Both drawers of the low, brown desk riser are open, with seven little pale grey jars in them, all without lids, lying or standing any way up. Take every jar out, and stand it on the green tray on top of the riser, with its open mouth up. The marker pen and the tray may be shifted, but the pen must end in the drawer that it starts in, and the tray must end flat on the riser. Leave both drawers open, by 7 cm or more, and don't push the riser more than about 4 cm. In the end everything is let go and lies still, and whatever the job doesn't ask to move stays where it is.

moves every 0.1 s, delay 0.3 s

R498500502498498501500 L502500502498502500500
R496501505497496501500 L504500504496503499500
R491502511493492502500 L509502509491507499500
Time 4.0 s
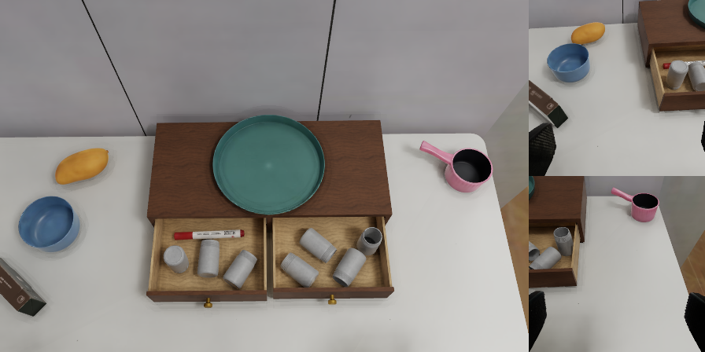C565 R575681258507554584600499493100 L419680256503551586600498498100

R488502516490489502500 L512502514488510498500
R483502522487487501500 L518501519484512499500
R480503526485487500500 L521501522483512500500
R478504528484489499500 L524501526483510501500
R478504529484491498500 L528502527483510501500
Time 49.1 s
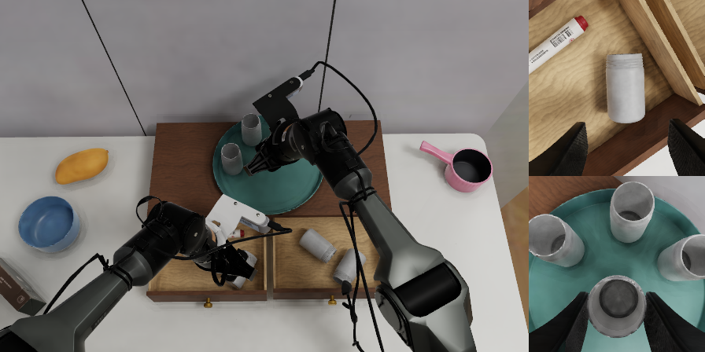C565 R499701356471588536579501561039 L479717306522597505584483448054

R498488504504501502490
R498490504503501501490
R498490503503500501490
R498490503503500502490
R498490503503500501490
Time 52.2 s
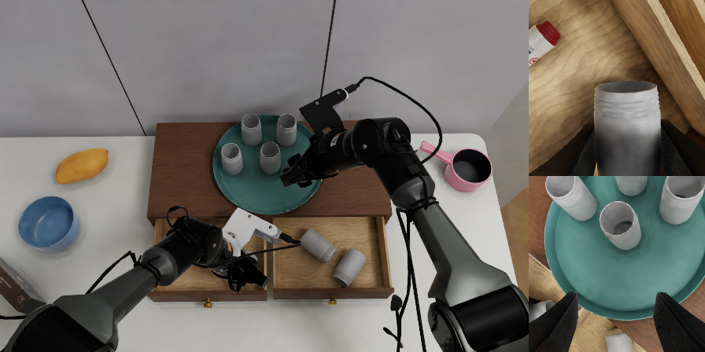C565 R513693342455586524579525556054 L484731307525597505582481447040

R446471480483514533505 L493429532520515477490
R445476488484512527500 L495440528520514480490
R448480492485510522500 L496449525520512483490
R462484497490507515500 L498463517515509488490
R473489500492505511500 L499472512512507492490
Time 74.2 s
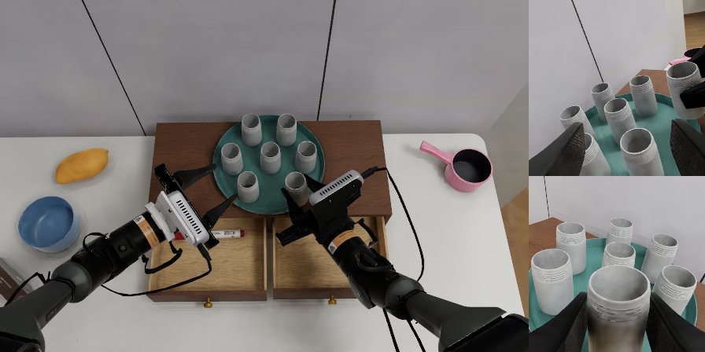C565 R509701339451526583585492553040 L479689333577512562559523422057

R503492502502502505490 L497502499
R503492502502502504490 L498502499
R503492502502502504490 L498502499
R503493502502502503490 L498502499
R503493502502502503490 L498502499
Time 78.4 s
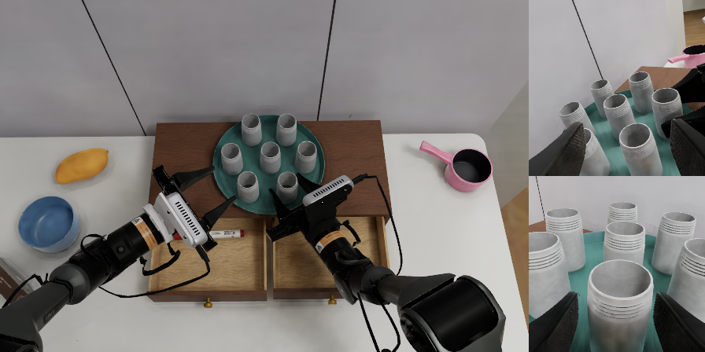C565 R505711344450520584586499551054 L479690333577514562559522422057

R522462471501502502500
R521457471501502502500
R519458474501502503500
R515467483501502503500
R512475489501502502500
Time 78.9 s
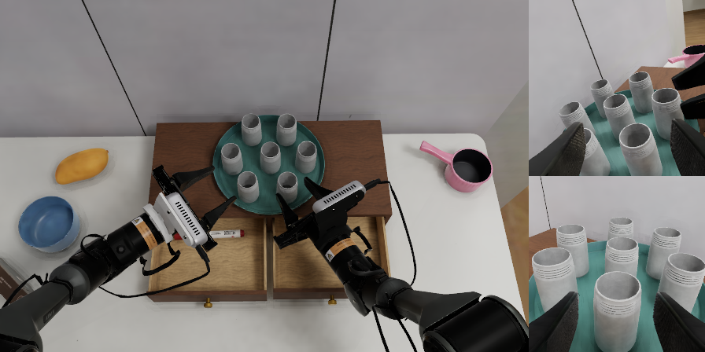C565 R509703337450519584586499551054 L479690333577514562559522422057

R508485494
R506491497
R505495499
R505495500
R504495500501501503500
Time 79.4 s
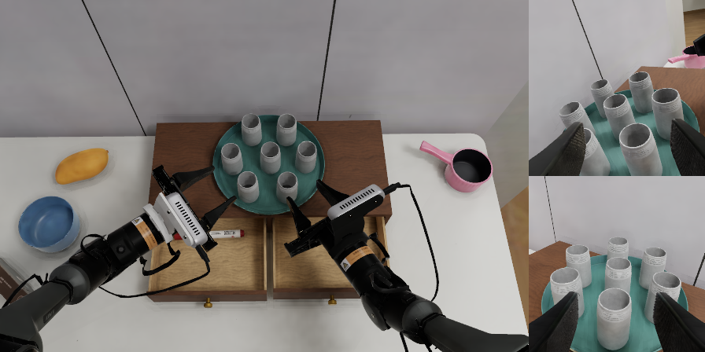C565 R513693331450519585586498551054 L479690333577514562559522422057

R504494500501501503500
R505494500501502503500
R504495499
R504495499
R505494500501502503500
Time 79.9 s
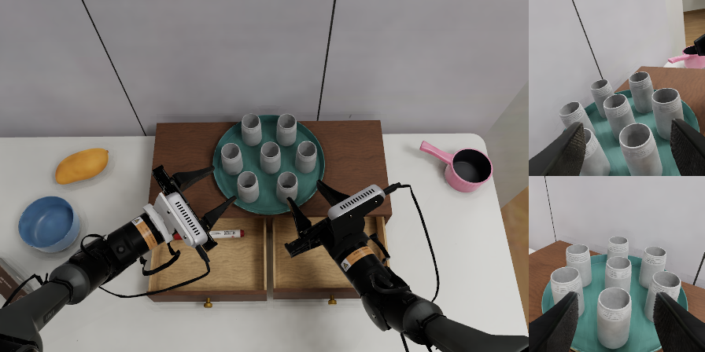C565 R513693331450519585586499551054 L479690333577514562559522422057

R504494500501502503500
R504494500501501503500
R504494500501501502500
R505493500501502503500
R504494500501501502500
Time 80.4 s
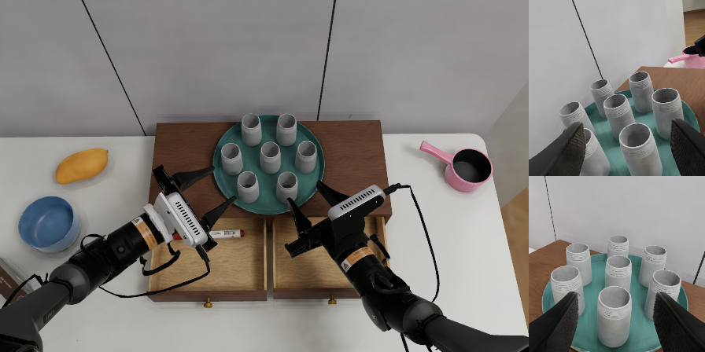C565 R513693331450519585586499551054 L479690333577514562559522422057

R504493500501501503500
R504493500501502503500
R503493500502501503500
R504493500502501502500
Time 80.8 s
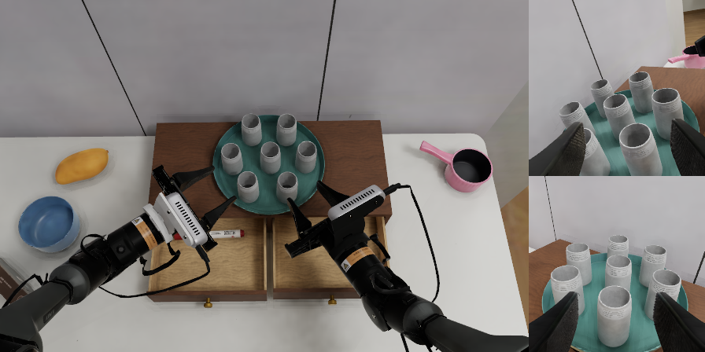C565 R513693331450520585586499551054 L479690333577514562559522422057

R505493501501502503500
R504493500501502503500
R504493500501501503500
R504493500501502503500
R504493500502502503500
R504493500502502502500
R504493501502502503500
R504493501502501503500
R504493500502501503500
R504493500501502503500
R503493500502501503500
R504493500502501503500
R505493501502502503500
R504493500502502503500
R503493500502501503500
R504493501502502503500
done
